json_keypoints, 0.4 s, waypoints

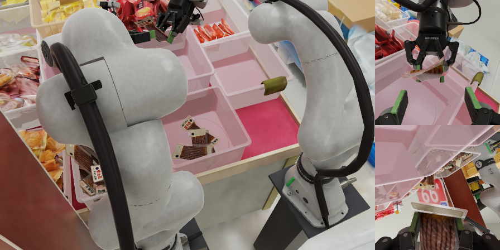R 592 -2 335, -56 68 -46, -83 -46 33, 50. L 561 74 406, 36 -86 -36, -78 -49 39, 83. Camera -283 304 1113, 53 -24 -82, -41 -91 0
{"right": {"points": [659.6, -84.4, 390.2, 620.9, 13.8, 323.1, 562.9, -18.4, 346.3]}, "left": {"points": [517.6, 177.3, 450.0, 520.5, 48.9, 426.2, 601.2, 99.7, 386.4]}}

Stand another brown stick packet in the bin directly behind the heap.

{"right": {"points": [658.1, -85.1, 392.1, 603.7, 4.1, 331.0, 577.5, -10.4, 341.3]}, "left": {"points": [547.6, 136.0, 431.2, 552.0, 7.8, 405.6, 632.5, 60.5, 366.5]}}
